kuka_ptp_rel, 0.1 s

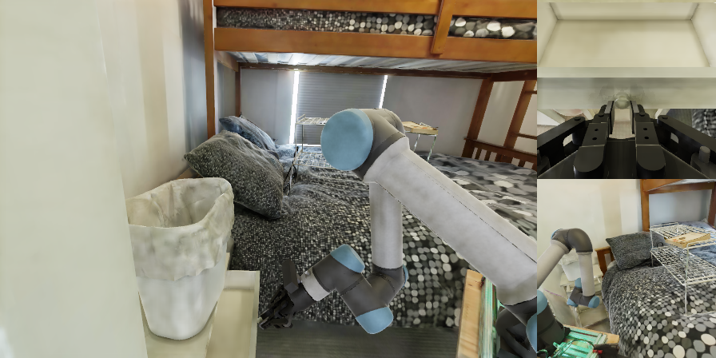R joints -186 -28 129 -226 -59 -37, 521 210 -119, 53 46 -71, 65 -76 0, 18. Camera 182 630 475, 60 -73 -33, -76 -65 3

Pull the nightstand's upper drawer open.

PTP_REL {A1 -0.44, A2 -0.10, A3 0.65, A4 -0.10, A5 0.04, A6 -0.54}
GRIP(0.1)
